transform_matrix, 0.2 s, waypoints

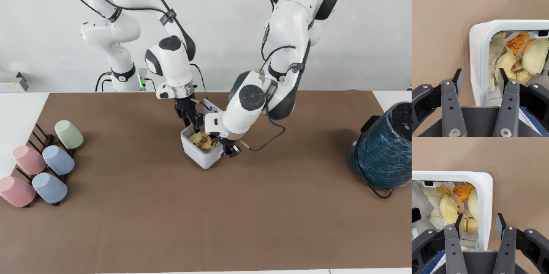R 446 -48 107, 19 18 -97, -70 -67 -26, 51. L 543 48 104, -19 -18 -97, -69 -68 26, 51. Camera 1061 -30 886, -59 3 -81, 3 100 2
right matrix: 0.690 -0.699 0.186 0.446 -0.724 -0.667 0.179 -0.048 -0.001 -0.258 -0.966 0.107; gripper: 0.051
left matrix: 0.699 -0.690 -0.188 0.543 -0.715 -0.676 -0.176 0.048 -0.006 0.257 -0.966 0.104; gripper: 0.051

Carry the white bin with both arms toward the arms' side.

right matrix: 0.689 -0.700 0.185 0.442 -0.724 -0.665 0.182 -0.050 -0.004 -0.259 -0.966 0.104
left matrix: 0.694 -0.695 -0.189 0.543 -0.720 -0.669 -0.181 0.048 0.000 0.262 -0.965 0.105; gripper: 0.050
